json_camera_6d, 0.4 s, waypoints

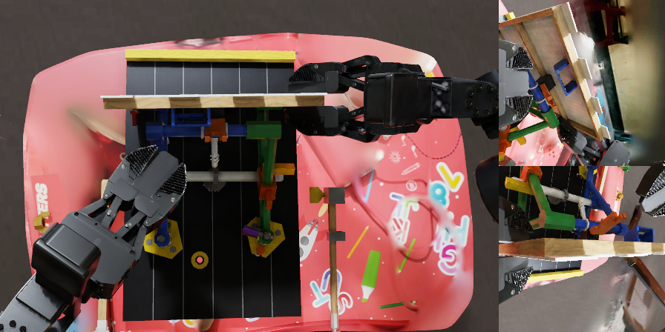R 61 -86 700, -77 -7 64, -1 -99 -12, 15. L -98 -1 619, 46 -69 57, 83 55 -1, 0. Camera 858, 8 -14 -99
{"right": {"position": [0.061, -0.086, 0.700], "rotation": [-0.640, 0.100, -0.762, -0.013, -0.993, -0.120], "gripper": 0.015}, "left": {"position": [-0.098, -0.001, 0.619], "rotation": [0.306, -0.477, -0.824, 0.835, 0.550, -0.009], "gripper": 0.000}}

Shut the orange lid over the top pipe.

{"right": {"position": [0.061, -0.086, 0.700], "rotation": [-0.640, 0.100, -0.762, -0.013, -0.993, -0.120], "gripper": 0.000}, "left": {"position": [-0.087, -0.004, 0.618], "rotation": [0.261, -0.496, -0.828, 0.895, 0.446, 0.014], "gripper": 0.000}}
